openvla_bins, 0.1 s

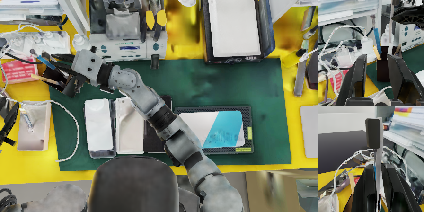R -233 -104 677, -96 -29 -2, 29 -95 15, 8. L -327 -4 663, 38 -87 31, 91 42 5, 25. Camera 854, 3 -12 -99

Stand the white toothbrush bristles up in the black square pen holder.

128 128 130 128 129 128 0 128 128 128 128 128 128 80
